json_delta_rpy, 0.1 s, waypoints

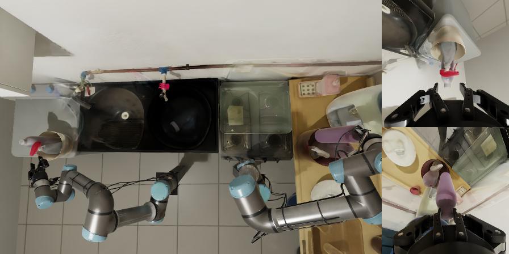R 352 -645 602, 35 -36 -87, 72 70 0, 35. L 175 1071 333, 69 60 -41, -67 74 -4, 63. Camera 299 3 1531, 8 9 -99, 1 -100 -9

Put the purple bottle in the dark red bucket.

{"right": {"position": {"x": -12.0, "y": -5.8, "z": -10.6}, "rotation": {"roll": 0.0, "pitch": 0.0, "yaw": 0.8}, "grip": 0.00}, "left": {"position": {"x": 0.4, "y": 0.0, "z": -0.1}, "rotation": {"roll": -0.1, "pitch": 0.3, "yaw": 0.0}, "grip": 0.73}}
